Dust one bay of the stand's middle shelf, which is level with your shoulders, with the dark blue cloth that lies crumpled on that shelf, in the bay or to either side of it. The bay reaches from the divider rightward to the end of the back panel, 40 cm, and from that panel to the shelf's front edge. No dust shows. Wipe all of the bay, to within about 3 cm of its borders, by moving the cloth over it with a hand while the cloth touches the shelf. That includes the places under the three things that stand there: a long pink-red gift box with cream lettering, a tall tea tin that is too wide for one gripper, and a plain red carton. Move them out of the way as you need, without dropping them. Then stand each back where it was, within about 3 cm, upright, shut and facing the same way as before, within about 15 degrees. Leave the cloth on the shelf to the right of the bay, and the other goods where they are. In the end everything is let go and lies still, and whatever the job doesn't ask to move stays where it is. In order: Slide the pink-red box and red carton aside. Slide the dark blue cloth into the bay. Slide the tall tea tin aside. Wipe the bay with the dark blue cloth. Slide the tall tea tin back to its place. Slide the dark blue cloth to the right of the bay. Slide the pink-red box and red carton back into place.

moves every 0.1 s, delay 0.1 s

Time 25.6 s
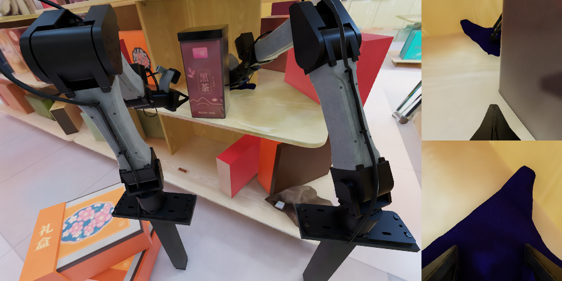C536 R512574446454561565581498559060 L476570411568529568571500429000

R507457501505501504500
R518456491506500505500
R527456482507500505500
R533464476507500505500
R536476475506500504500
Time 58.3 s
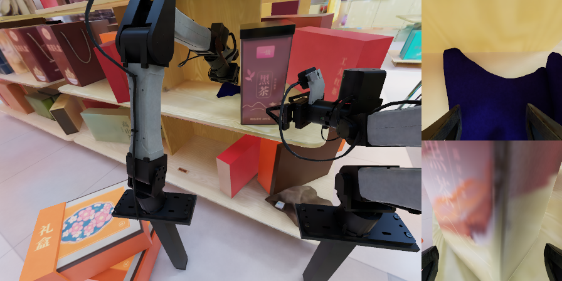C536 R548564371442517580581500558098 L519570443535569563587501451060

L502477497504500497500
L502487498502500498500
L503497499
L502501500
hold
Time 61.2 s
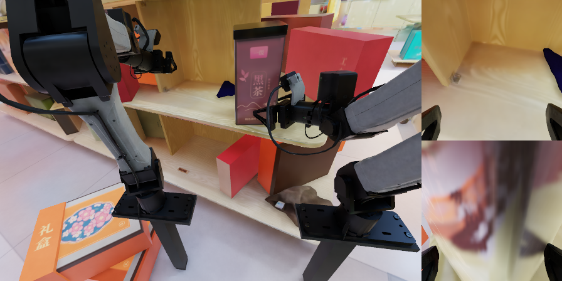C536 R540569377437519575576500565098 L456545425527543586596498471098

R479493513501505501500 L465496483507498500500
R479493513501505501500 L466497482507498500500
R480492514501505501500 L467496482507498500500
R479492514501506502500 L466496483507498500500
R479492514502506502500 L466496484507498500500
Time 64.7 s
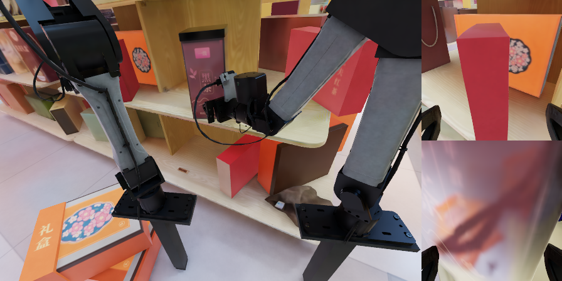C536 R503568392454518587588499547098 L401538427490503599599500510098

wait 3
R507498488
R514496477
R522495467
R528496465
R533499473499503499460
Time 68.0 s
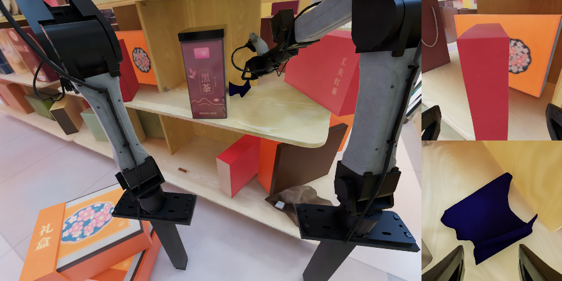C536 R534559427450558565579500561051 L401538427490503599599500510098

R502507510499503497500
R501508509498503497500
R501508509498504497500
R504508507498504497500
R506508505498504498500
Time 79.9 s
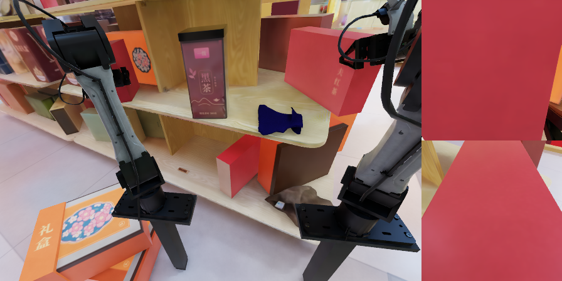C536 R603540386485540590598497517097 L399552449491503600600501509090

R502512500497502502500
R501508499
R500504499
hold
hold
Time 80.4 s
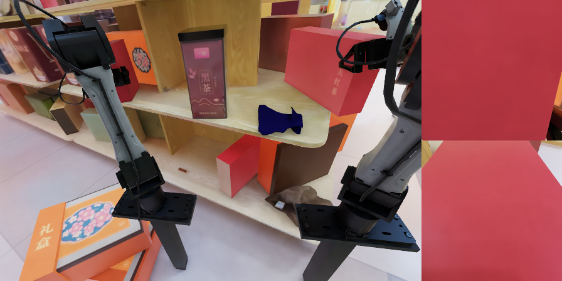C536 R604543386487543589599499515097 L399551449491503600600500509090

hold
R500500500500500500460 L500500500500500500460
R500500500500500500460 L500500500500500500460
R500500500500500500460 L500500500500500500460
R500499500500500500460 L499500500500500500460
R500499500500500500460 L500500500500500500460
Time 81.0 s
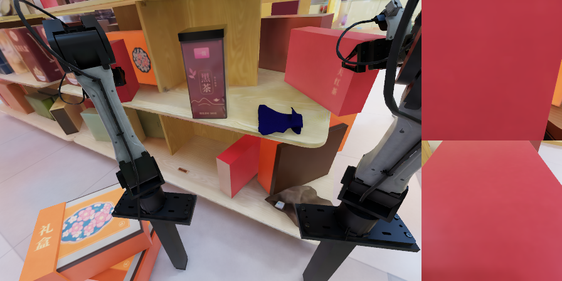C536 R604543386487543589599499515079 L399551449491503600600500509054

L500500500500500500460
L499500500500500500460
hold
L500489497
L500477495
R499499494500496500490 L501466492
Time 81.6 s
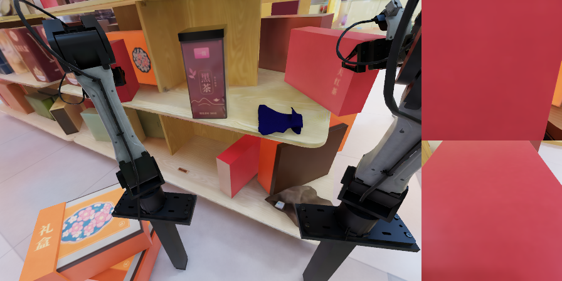C536 R604543386487543589599499515079 L399551449491503600600500509053

R498498488500492500490 L502457489
R496495483501488500490 L503449485503500502490
R495494481502486499490 L503442484505500504490
R494493483503485499490 L508442475507502505490
R493492484504484499490 L512441467509504506490
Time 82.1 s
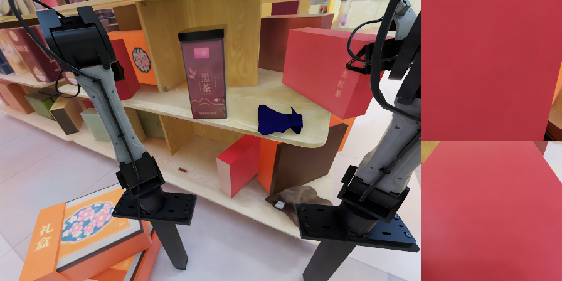C536 R604543381480545587597500523079 L399548448491512599599495510054

R492492488504484500490 L517447456509506506490
R491491492505484500490 L523461449507508505490
R491491495505486500490 L523476456505509504490
R490491497506486501490 L526484459503511503490
R489490499506486501490 L529487457503512503490
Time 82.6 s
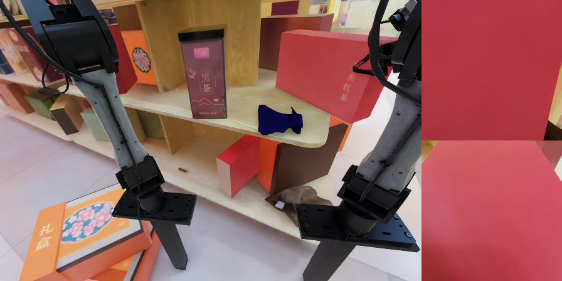C536 R604543376468547582593499537079 L403538435495507600600497505054

R489490500506487501490 L527485461504511504490
R488490503506487502490 L533483462505514505490
R487490505506486502490 L539486463505518505490
R488490506506487502490 L537490467504517505490
R486490508506486502490 L539492468504519505490
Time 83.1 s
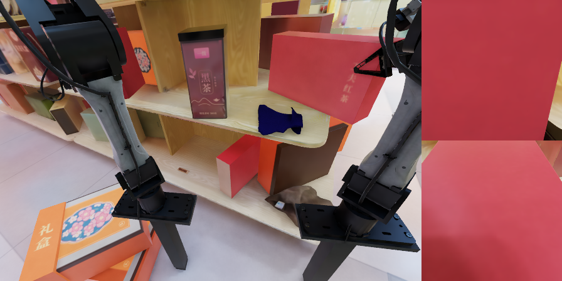C536 R603543376457547577587499549079 L412538423508506599600494492054

R485490509506486502490 L540494469504519505490
R485490509506487502490 L539495469504518505490
R488490507506490502490 L531493475504514505490
R489490507505492503490 L527493477504513505490
R489490507505492503490 L524495478503511504490
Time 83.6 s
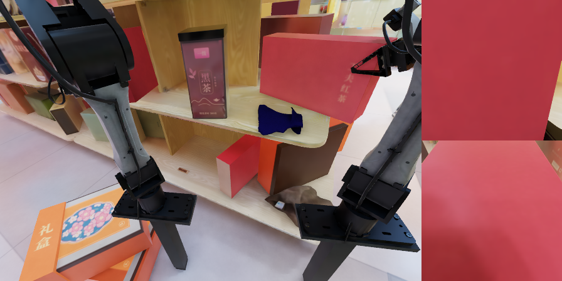C536 R601543377448547572581499559079 L423539417525505597597495475054

R489490507505492503490 L523496478503511504490
R490490507505493503490 L521495480503510504490
R491490506505494503490 L519495481504509504490
R491490506505495503490 L518496482503508504490
R491490506505495503490 L517496482503507504490
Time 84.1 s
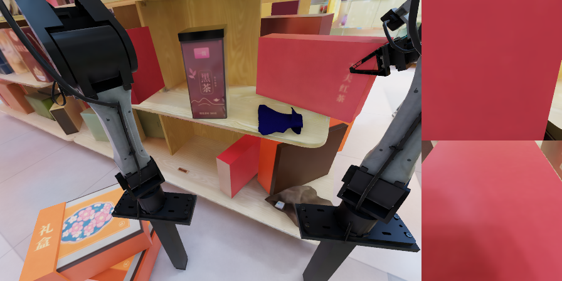C536 R600543378444547568577499564079 L428539413534505594594495466054

R491490506505495503490 L516494483504507504490
R491490506505494503490 L516495483504507504490
R491490506504495503490 L513496484503506504490
R492490506505496503490 L511495486504504504490
R493490505505497503490 L509494487504503504490
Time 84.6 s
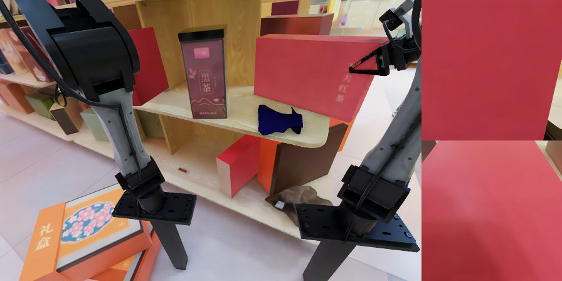C536 R599543379442547567575499566079 L431540411539504592592494462054

R493490505504498504490 L508494488504503504490
R493490505504498504490 L508493488504503504490
R494490504504498503490 L508493488504503504490
R496490503504499503490 L507494491503503503490
R498491503504500503490 L504497495502502502490
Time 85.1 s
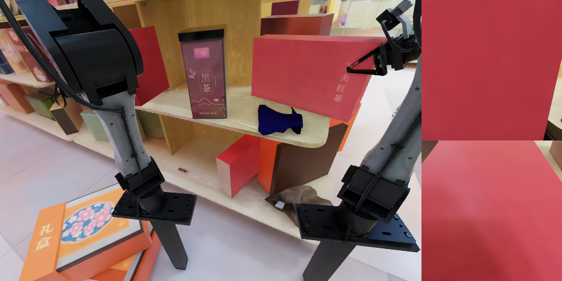C536 R598543379439546565573499568079 L432539409540503592592497460054

R499491502504501502490 L501500498
R499491502504501502490
R499491502504501502490
R499492502503501502490
R499493501503501501490
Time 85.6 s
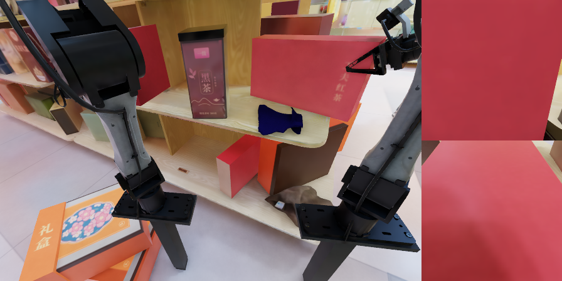C536 R597542380439544565573500569079 L433538408542503591591499458054

R500495500
R501498499
hold
hold
R490499510500497499490
R480498521500495499490
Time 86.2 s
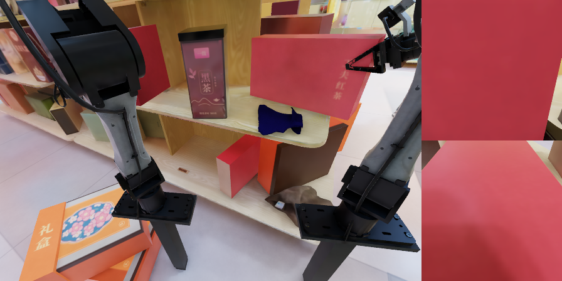C536 R597541381438542566573500568079 L433538408542503591591499458054

R477498522499495499490
R475499523497495501490
R475499525497495501490
R478499522498496501490
R477500525497495501490
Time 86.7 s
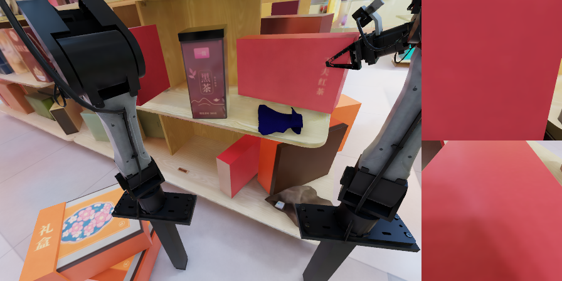C536 R588541390433542562567497574079 L433538408542503591591499458054

R477501528497495501490
R481503527498496500490
R479505528497497500490
R477504529497497500490
R481504526497498500490
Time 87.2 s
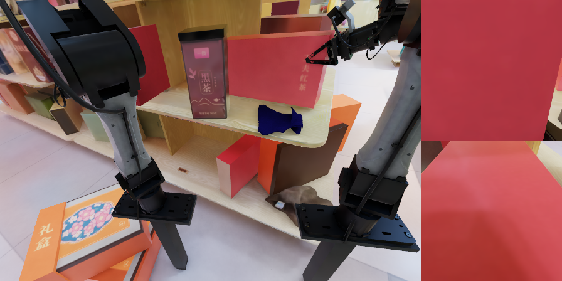C536 R576540401428541556560498580079 L433538408542503591591499458054

R479504526497498500490
R477504529498499500490
R481504526
R478505526497500500490
R476504527498500499490
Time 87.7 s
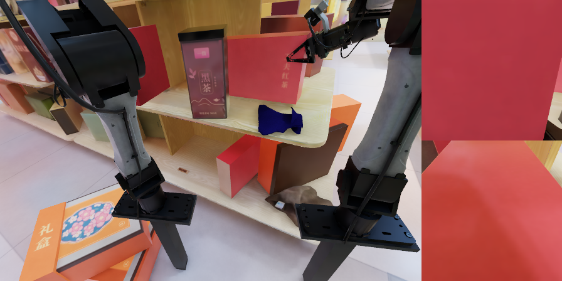C536 R565540409424541551556499583079 L433538408541503591591499459054

R481504525
R479504525
R477504528499502498490
R481504526499502498490
R479504527499502498490 L504503507
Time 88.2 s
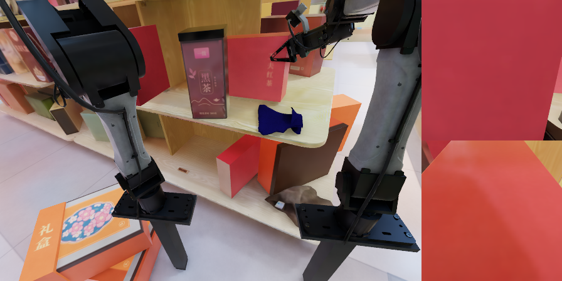C536 R554541417422540548553500585079 L433538408541503591591499459054

R477503530499503498490 L507505514
R482504528500503497490 L507507514
R479504528500503497490 L509512518498500498490
R477503531501503497490 L509514521497500497490
R482503530501504496490 L507514519497500497490
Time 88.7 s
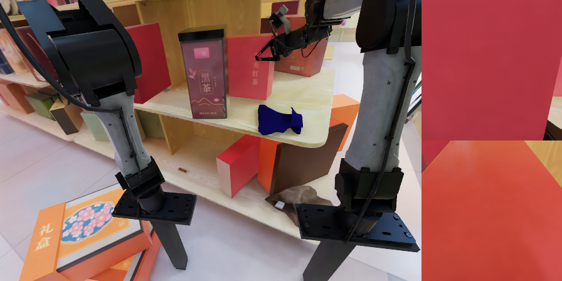C536 R543541424420540545550502586079 L435538412541501591591503459054

R480504530501504496490 L507514520497499497490
R478503533502504496490 L508512522498499497490
R483504530502505496490 L508511519497500497490
R480505531502505496490 L507513519497500497490
R481503531502505496490 L507510519498499498490
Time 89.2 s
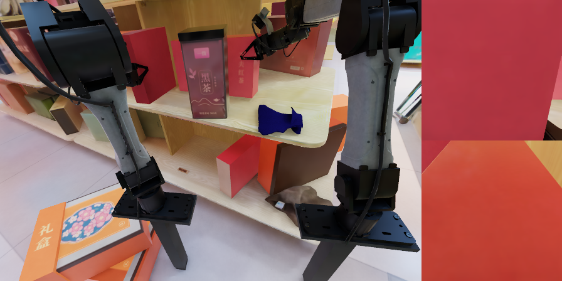C536 R531541431419540543547503588079 L438542418541502591591502459054

R482504532502506495490 L507509519
R491504525502506495490 L506511518
R500504519502507495490 L505512517
R506504516503507495490 L504510513
R507504515503507495490 L504512510
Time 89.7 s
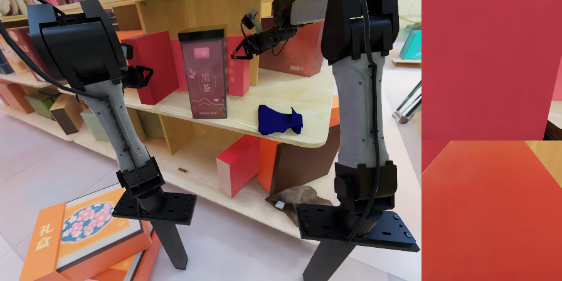C536 R524541436418540541546503589079 L440545423540502591591501460054

R507504515503507495490 L504513508
R507504515503507495490 L505516508
R507504515503507495490 L506517506497501497490
R508504514503506496490 L506516506497501498490
R508505512502506496490 L505514506497501498490
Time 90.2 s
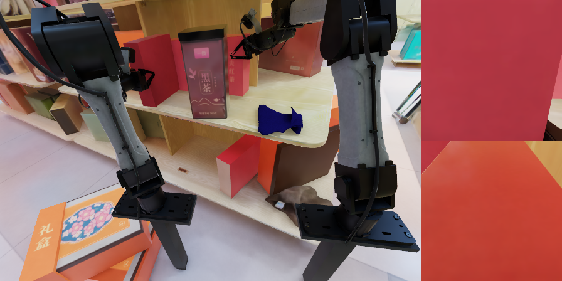C536 R524541437419540542547502588079 L440548424540502592592502460054

R508504509501505496490 L505515506498501498490
R507504507500505497490 L505516506498501498490
R506504505500504497490 L506515505497501498490
R504505503499503498490 L506512505497501498490
R503504502 L505509504498501498490
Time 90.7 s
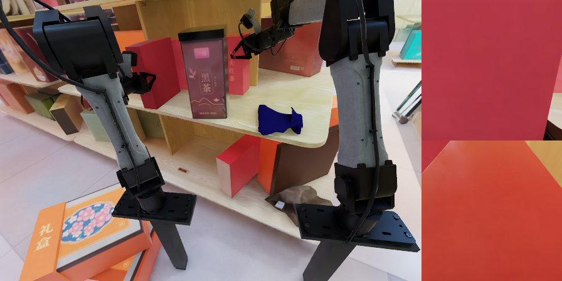C536 R524541439420541545549500587079 L441551425540502592592501460054

R503504502 L505508504
R503504501 L505508504498501498490
R503504501 L505508504497501498490
R503504501 L504507503498501499490
R503504501 L503507502
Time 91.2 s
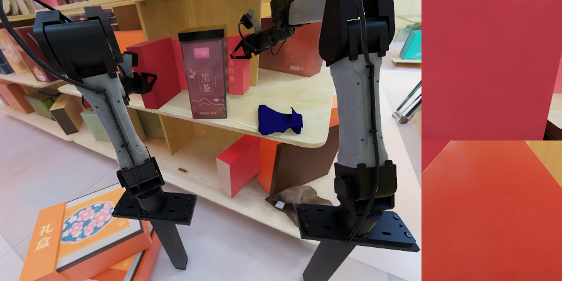C536 R524541439420541545549499587079 L441551425540501592592501460054

R503504501 L502507502
R502504501 L502507502498501499490
R503504501 L502506501
R502503501 L502506501
R502503500 L501506501
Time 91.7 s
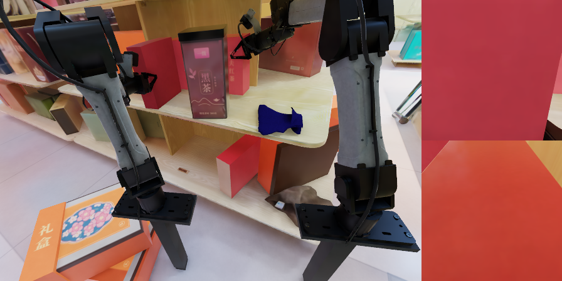C536 R524541439421541546550499587079 L441551426540501592592501460054

R502502500 L501506501
R501502499 L501506501
R501501499 L501506501
R500501498 L501506501
L501506501
R500501498 L501506501
L501506501
L501506501
L501506501
L501506501
L501506501
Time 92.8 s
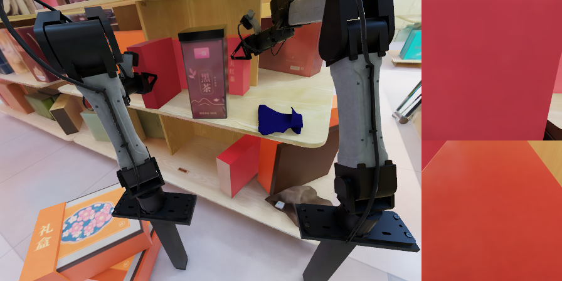C536 R525542440422542546551499586079 L441551426540501592592501460054

L501506501
L501506501
R499498499 L501506501
R499498499 L501506501
R499498499 L501506501
R499498499501499501520 L501506501498501499537
R499498499501499501520 L501506501498501499537
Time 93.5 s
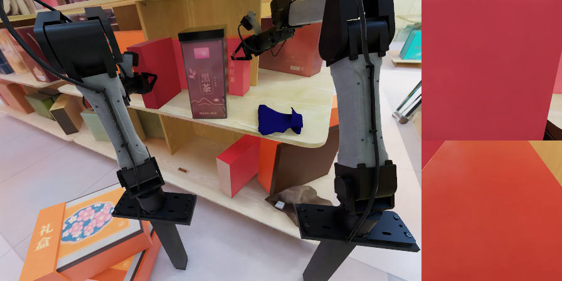C536 R525542440422543546551499586080 L441551426540501592592501460058

R498497499501499501517 L500505501498501499528
R496497497501497501500 L498498498
R495497496501497501500 L498495498
R495497496501497501500 L498495498
R506496490501497501500 L493487488
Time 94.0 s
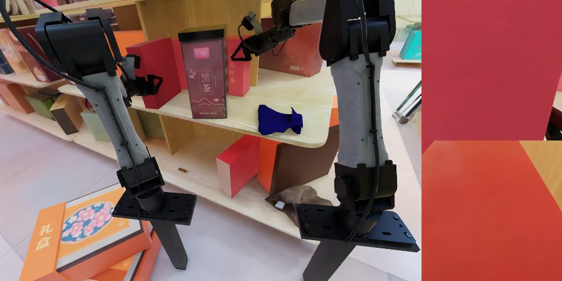C536 R526543440424543548553499585097 L442554426541503591591498459090

R518496485501497501500 L489480477
R527496482 L486471468503500502500
R532496481 L488469464504501503500
R520499486 L495482474503502503500
R515501487500497500500 L497487477502503502500
